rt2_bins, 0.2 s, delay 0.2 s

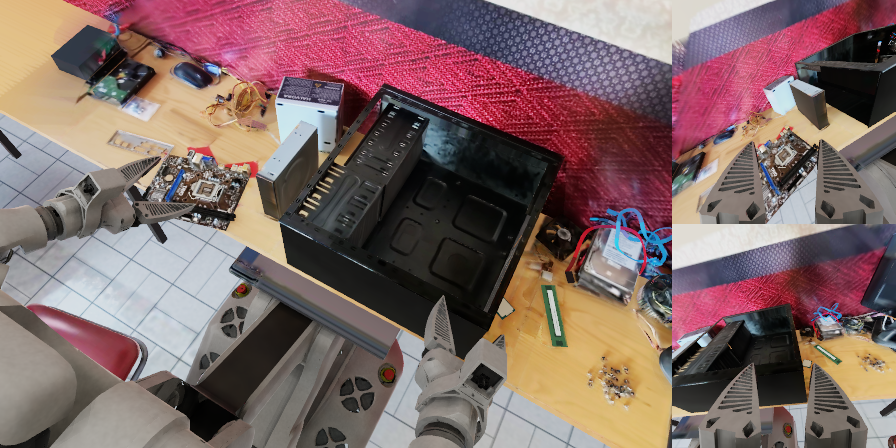R 387 -334 212, 85 8 -51, -2 -98 -20, 98. L 379 289 161, 85 -14 -50, -33 -89 -32, 109. Camera 51 -282 957, 45 26 -86, 50 -86 0

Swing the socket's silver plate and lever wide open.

0 135 104 131 122 139 136 68 133 132 120 131 137 114 38
